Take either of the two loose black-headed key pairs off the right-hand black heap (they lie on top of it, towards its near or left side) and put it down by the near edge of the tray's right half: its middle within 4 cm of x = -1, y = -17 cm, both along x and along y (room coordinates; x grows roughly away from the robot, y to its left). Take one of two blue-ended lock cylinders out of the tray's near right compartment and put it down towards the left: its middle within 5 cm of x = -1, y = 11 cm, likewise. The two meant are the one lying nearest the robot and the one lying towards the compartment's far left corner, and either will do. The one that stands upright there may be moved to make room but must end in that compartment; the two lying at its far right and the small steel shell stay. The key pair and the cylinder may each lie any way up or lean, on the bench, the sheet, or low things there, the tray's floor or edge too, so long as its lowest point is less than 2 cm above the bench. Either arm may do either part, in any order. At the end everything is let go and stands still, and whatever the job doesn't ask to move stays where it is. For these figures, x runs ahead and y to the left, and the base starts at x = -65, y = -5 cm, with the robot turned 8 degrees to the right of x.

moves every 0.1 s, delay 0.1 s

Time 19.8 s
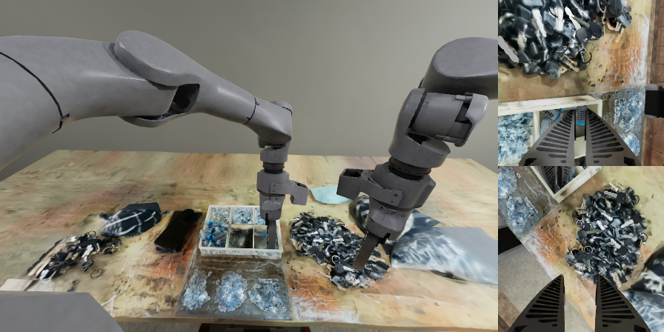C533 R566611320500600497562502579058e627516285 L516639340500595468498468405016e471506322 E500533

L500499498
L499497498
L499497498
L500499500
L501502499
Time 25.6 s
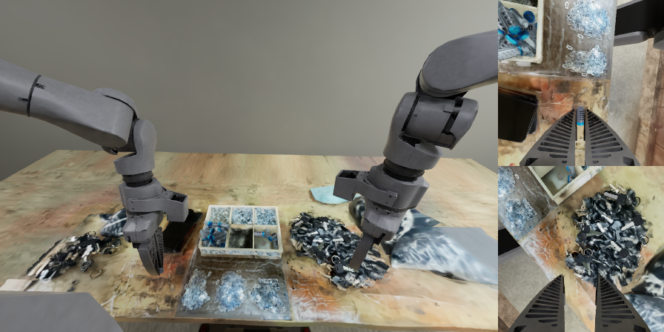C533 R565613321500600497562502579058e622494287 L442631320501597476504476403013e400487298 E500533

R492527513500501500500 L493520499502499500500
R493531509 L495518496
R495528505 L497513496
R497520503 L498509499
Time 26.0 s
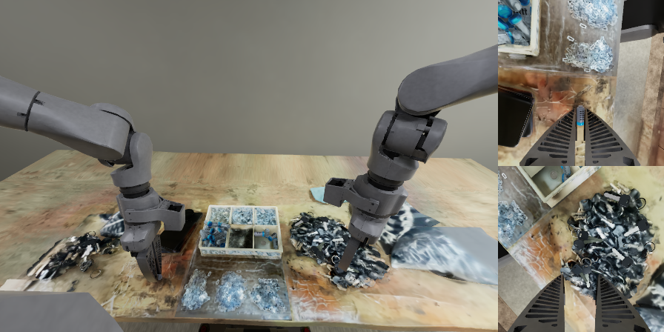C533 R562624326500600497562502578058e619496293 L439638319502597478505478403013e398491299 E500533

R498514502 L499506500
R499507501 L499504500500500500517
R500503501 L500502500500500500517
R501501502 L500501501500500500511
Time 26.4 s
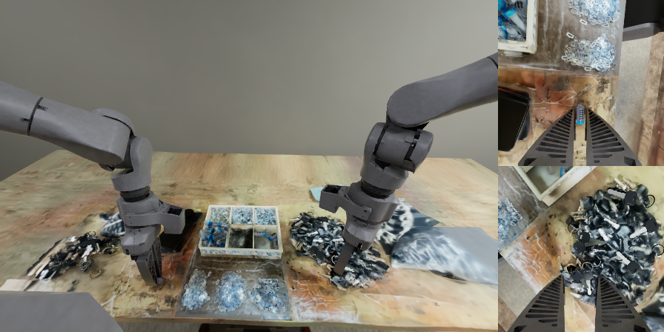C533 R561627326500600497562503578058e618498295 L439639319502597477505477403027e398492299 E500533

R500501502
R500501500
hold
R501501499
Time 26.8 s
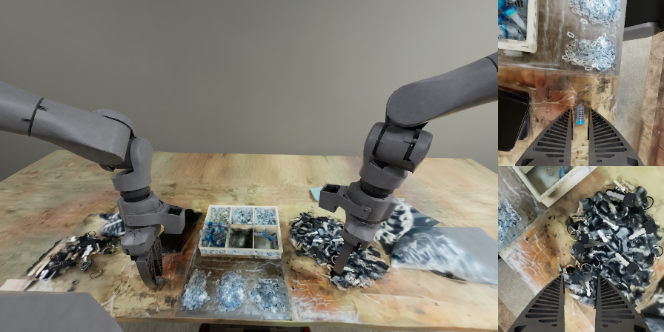C533 R561627326500600497562502578058e618498295 L439639319502597477505477403028e398492299 E500533

L500495501
L500491502
L499483504
L499478504
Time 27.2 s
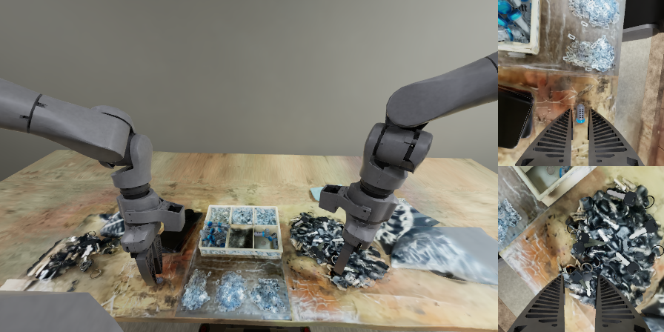C533 R561627326500600497562502578058e618498295 L439636320502597477505477403028e398490298 E500533

L499476505
L499479505e496493490
L499482505e496495491
L499486502
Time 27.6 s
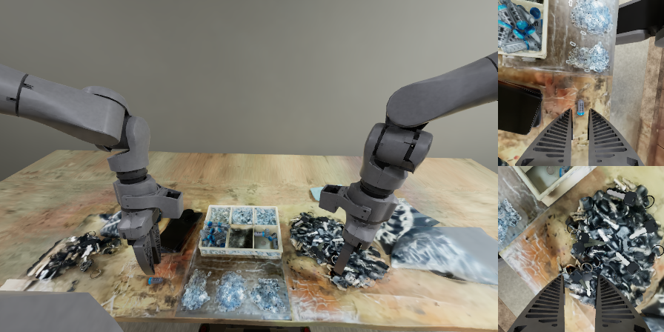C533 R561627326500600497562502578058e618498295 L439628322502597477505477403028e397487295 E500533

L498488502
L498490502
L498492501
L498493501
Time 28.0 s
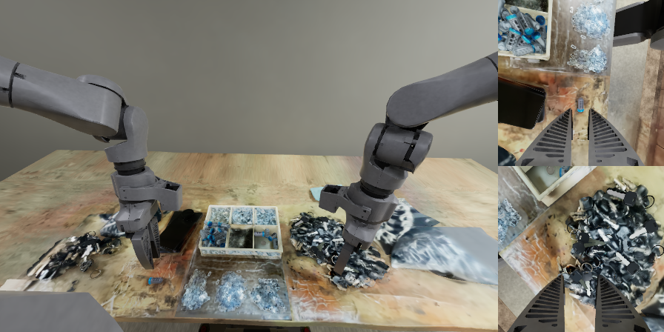C533 R561627326500600497562502578058e618498295 L439624323502597478505477403028e397485294 E500533

L498493501
L498493501
L498494501
L498496501
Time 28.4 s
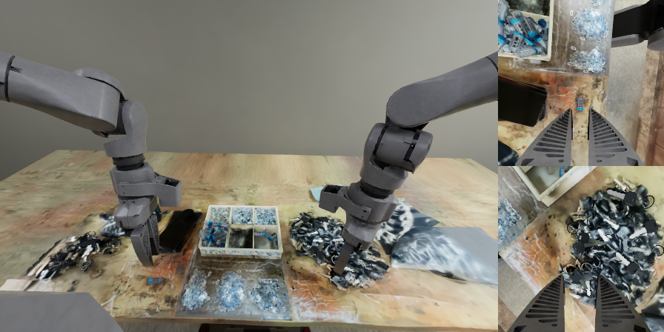C533 R561627326500600497562502578058e618498295 L439622323502597477505477403028e397484293 E500533

L498498500
L498499500
L498499500
L498499500
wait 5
R500503500
R500505500500501501500
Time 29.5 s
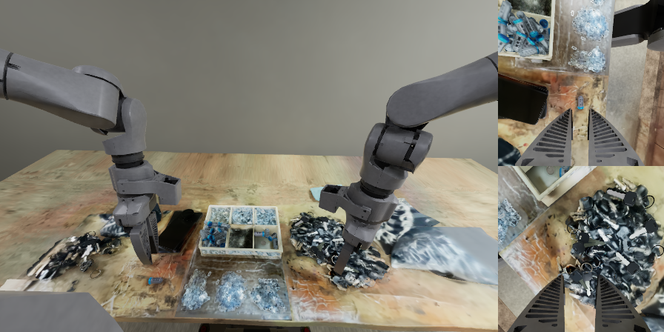C533 R561627326500600497562502578058e618498295 L439621323502597478505477403028e397483293 E500533

R500507498
R500508497
R500508498
R500506498
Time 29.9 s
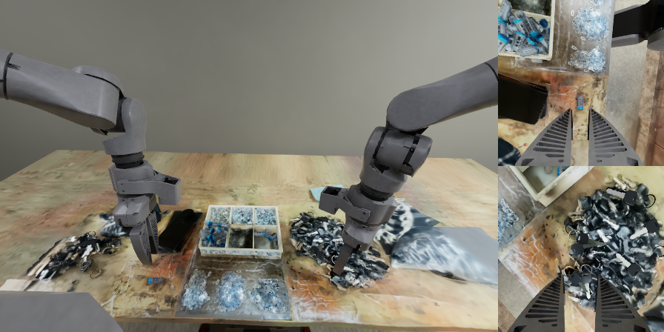C533 R561629327499600497563503578058e618499295 L439621323502597478505477403028e397483293 E500533

R500505498
R501505499
R501505499
R501504498
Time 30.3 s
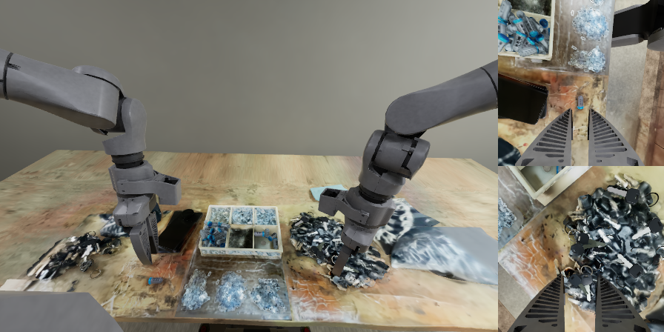C533 R561631327499600497563503578058e618500296 L439621323502597478505477403028e397483293 E500533

R501504498
R501504499
R501504499
R501503499
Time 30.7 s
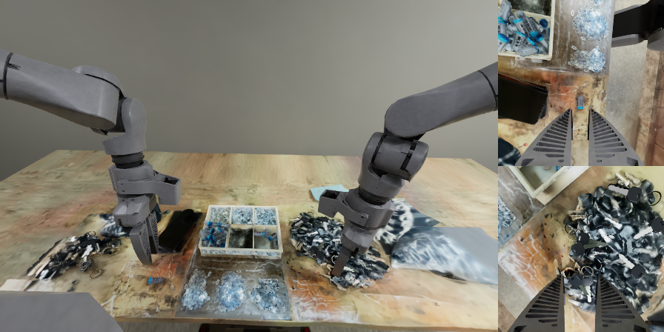C533 R561632327499600497563503578058e618500296 L439621323502597478505477403028e397483293 E500533

R501503499
R501503499
R501504499
R501504499
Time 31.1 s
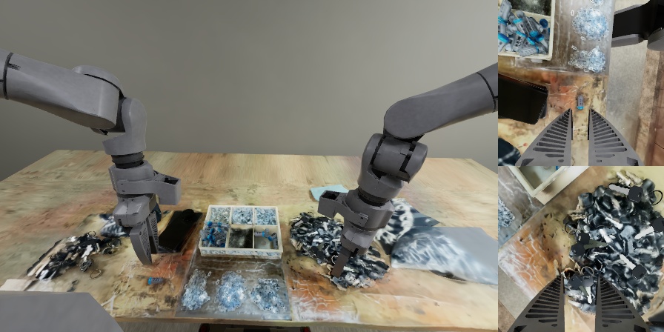C533 R561632327499600497563503578058e618501296 L439621323502597478505477403028e397483293 E500533

R501503499
R501503499
R501503499
R501503499
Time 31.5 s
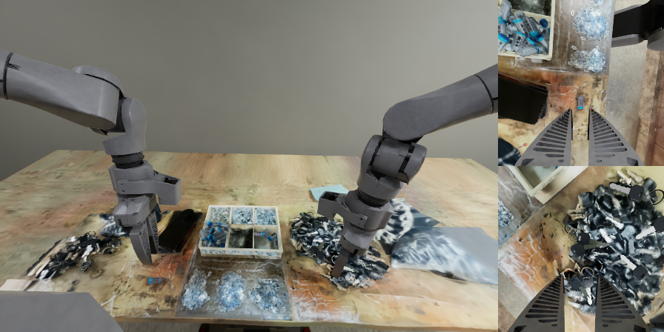C533 R561633327499600497563503578058e618501297 L439621323502597478505477403028e397483293 E500533

R502504499
R500500500
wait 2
R500498499
R499498499
R499498499
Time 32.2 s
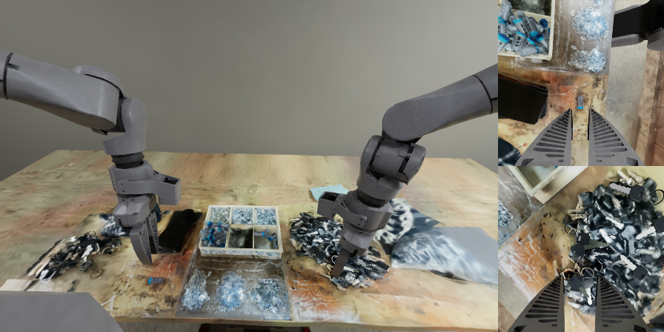C533 R561633327499600497563503578058e618501297 L439621323502597478505477403028e397483293 E500533

R499499498500500500495
R499499499500500500495
R499499498500500500493
R499499499500500500493
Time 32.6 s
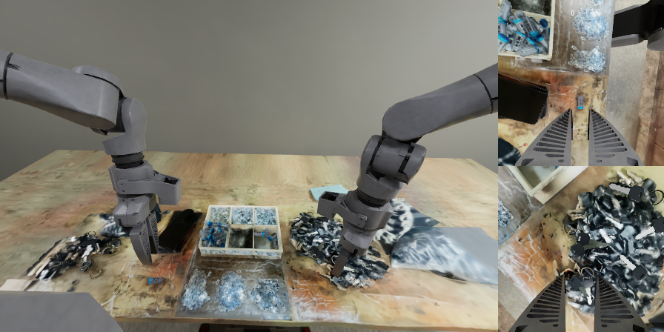C533 R561633327499600497563502578051e618501297 L439621323502597478505477403028e397483293 E500533

R499499499499500500493
R499499500500500500493
R500500499500500500495
R500500499500500500495
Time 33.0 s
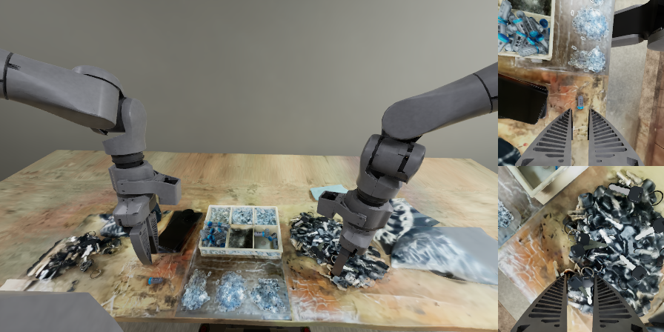C533 R561633327499600497563503578046e618501297 L439621323502597478505477403028e397483293 E500533

R500500499500500500507
hold
hold
hold
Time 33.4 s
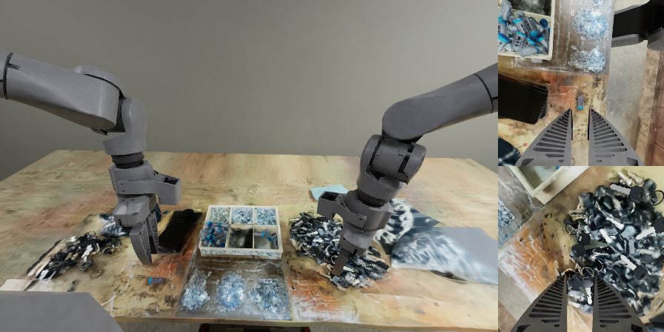C533 R561633326499600497563503578046e618501297 L439621323502597478505477403028e397483293 E500533

hold
R500496500
R500492500
R501486500
R500482500
R494477500
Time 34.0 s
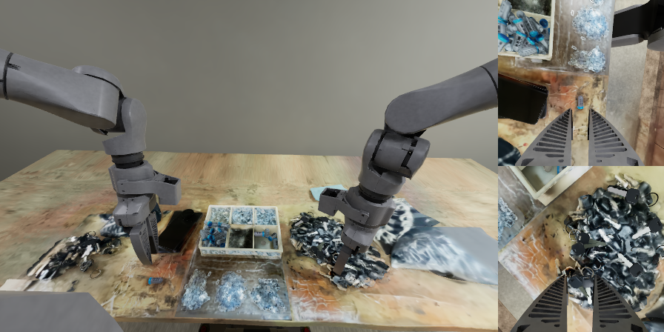C533 R561628326500600497563503578046e617498296 L439621323502597478505477403028e397483293 E500533

R489474500
R483479501500497500500
R478485501501495500500
R475492498500489500500
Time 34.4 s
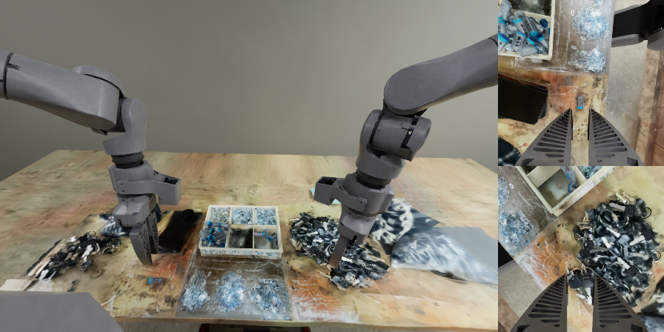C533 R554620326499600497561503579046e614493298 L439621323502597478505477403028e397483293 E500533

R472497499500483500500
R473502496500480499500
R474503494500480499500e480506520
R473503493499480499500e480507519
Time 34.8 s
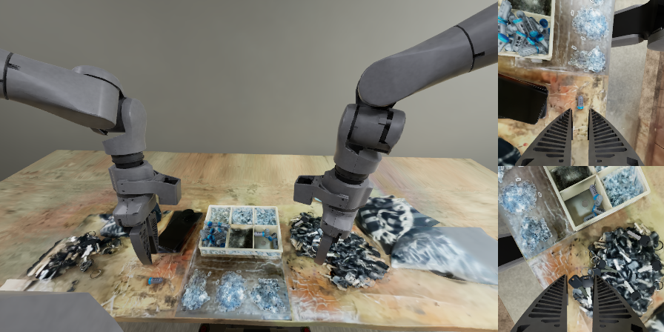C533 R544618326499600498542502591046e607492304 L439621323502597478505477403028e397483293 E500533

R474504492498480499500
R474504494499480500500
R474504495499481500500
R473503494499481499500
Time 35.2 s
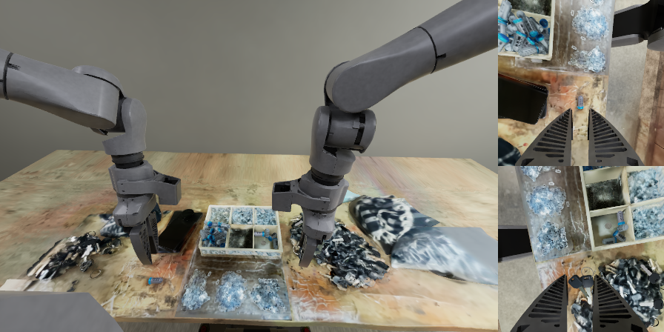C533 R533619325500600498515502599046e599494311 L439621323502597478505477403028e397483293 E500533

R473503495500480499500
R473504495500480499500
R472505495499480500500
R471510496499480501500
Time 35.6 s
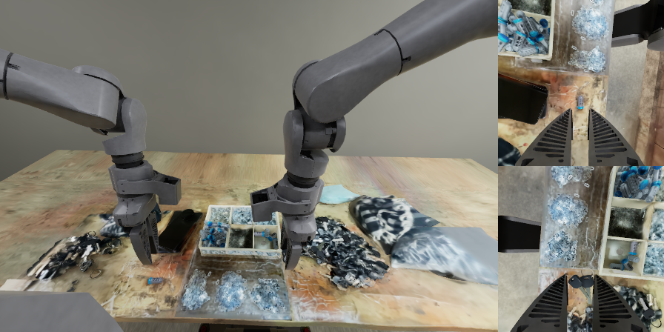C533 R521620324502600498484502599046e587494317 L439621323502597478505477403028e397483293 E500533

R472513495500480500500
R476518494500480500500
R479521495499480500500
R487522495499481500500
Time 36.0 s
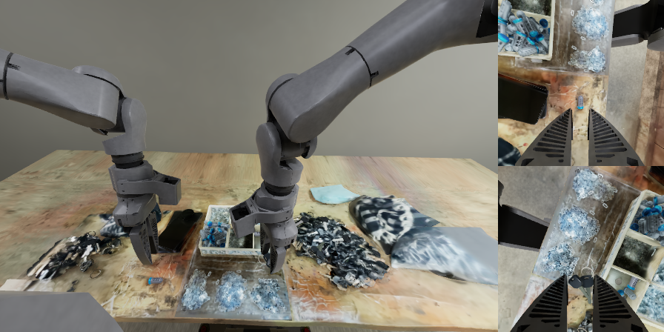C533 R512626324502600499457502590046e579496320 L439621323502597478505477403028e397483293 E500533

R490520495499481500500
R493517495499484500500
R495515496499488500500e495510503
R497511497499494500500e497511503
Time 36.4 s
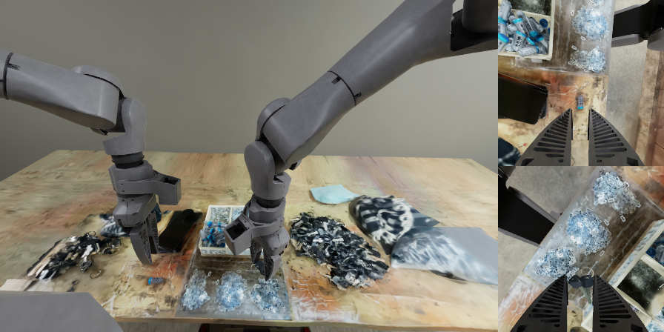C533 R509632323502600499438502578046e575498321 L439621323502597478505477403028e397483293 E500533

R499509497
R500507498
R500506500
R500504501500499500514
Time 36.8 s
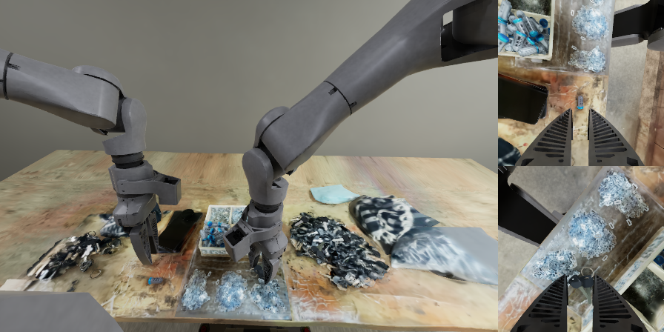C533 R509634322502600498437503578046e574501322 L439621323502597478505477403028e397483293 E500533

R500503501500499500509
R500502500500500500505
R501502500
R501502500
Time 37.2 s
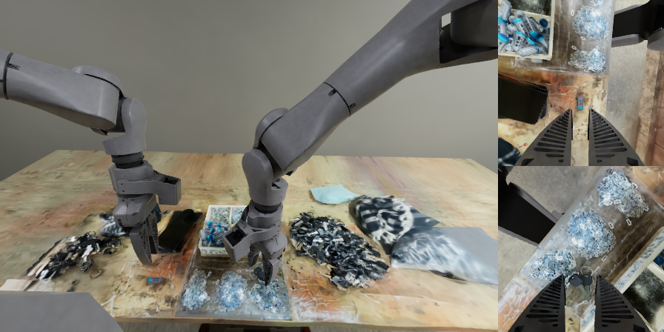C533 R508635323502600498437502578055e574501322 L439621323502597478505477403028e397483293 E500533

R501502500
R501497499
R500492498
R500483497
R500476496
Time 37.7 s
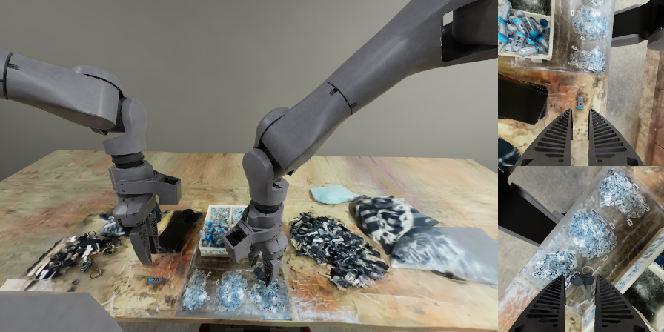C533 R509633322502600498437503578055e575499321 L439621323502597478505477403028e397483293 E500533

R500469496
R500465495
R500467496
R500471497
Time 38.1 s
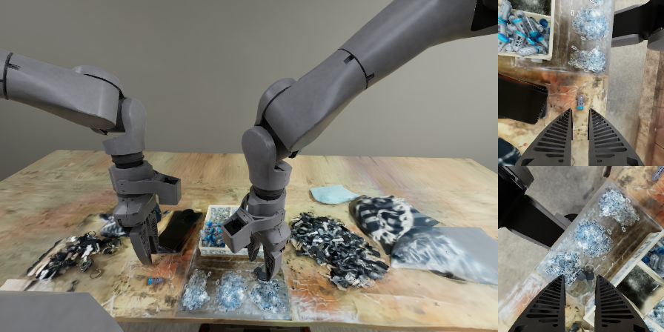C533 R509622320502600498437503578055e577493319 L439621323502597478505477403028e397483293 E500533

R500483498e504494497
R500493500e502501500
hold
hold
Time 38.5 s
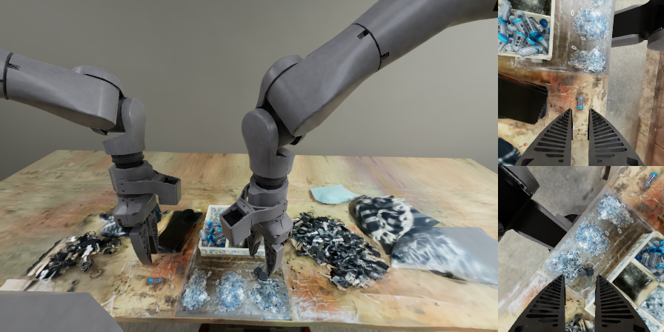C533 R509617319502600498437503578055e578489318 L439621323502597478505477403028e397483293 E500533

hold
hold
hold
hold
hold
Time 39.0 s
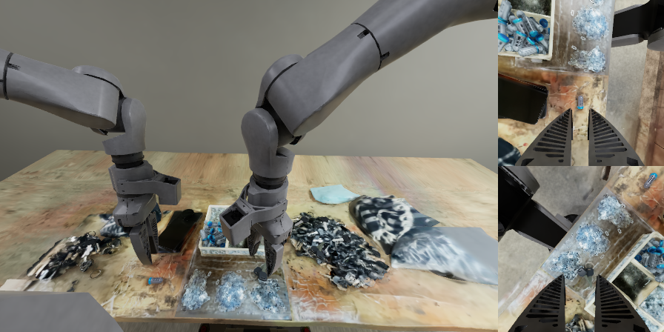C533 R509617319502600498437502578055e578490318 L439621323502597478505477403028e397483293 E500533

hold
hold
hold
hold
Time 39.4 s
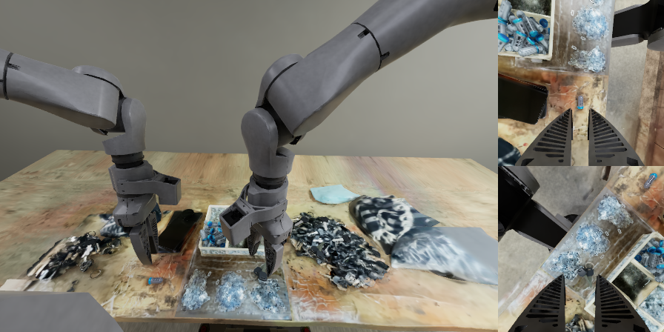C533 R509616319502600498437502578055e578490318 L439621323502597478505477403028e397483293 E500533

hold
hold
hold
hold
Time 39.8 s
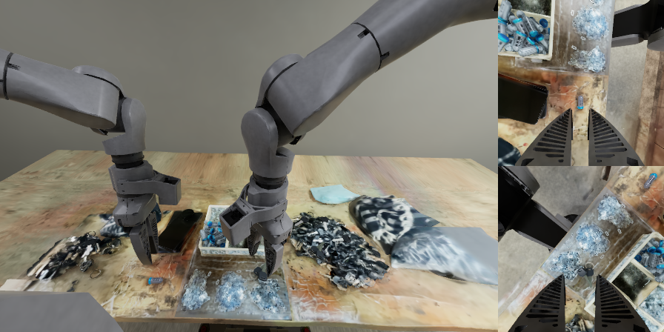C533 R509616319502600498437502578055e578490318 L439621323502597478505477403028e397483293 E500533

hold
hold
hold
hold
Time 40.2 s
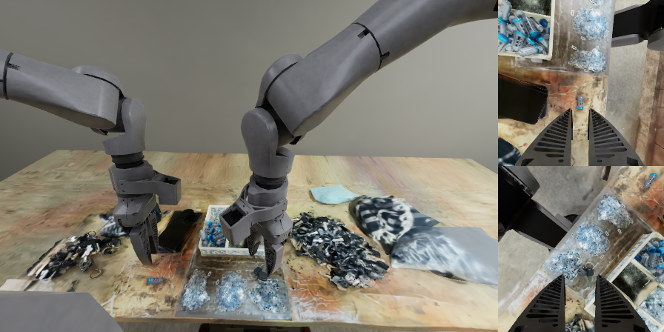C533 R509616319502600498437502578055e578490318 L439621323502597478505477403028e397483293 E500533

done
